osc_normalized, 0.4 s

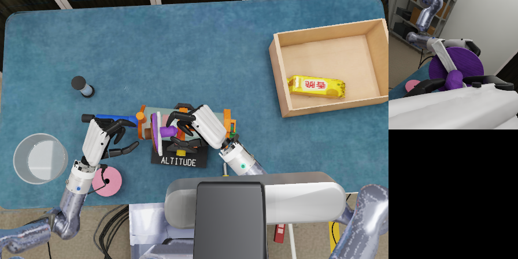R 354 56 315, -19 98 -8, 85 21 49, 25, tips -31 82 144, -33 121 145, -39 82 102, -49 85 83, -67 89 77. L 350 147 306, 3 -100 0, 71 2 70, 45, tips 39 73 145, 44 131 140, 48 81 97, 58 84 76, 74 85 68. Camera 220 1 1124, 17 0 -99, -3 -100 0

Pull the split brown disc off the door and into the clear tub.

[0.001, 0.002, 0.003, -0.001, 0.001, 0.001, 1.00, 0.000, 0.000, 0.000, 0.000, 0.000, 0.000, 0.000, 0.000, 0.000, 0.000, 0.000, 0.000, 0.000, 0.000, 0.000, 0.003, 0.005, 0.004, 0.000, 0.000, 0.000, 0.01, 0.000, 0.000, 0.000, 0.000, 0.000, 0.000, 0.000, 0.000, 0.000, 0.000, 0.000, 0.000, 0.000, 0.000, 0.000]
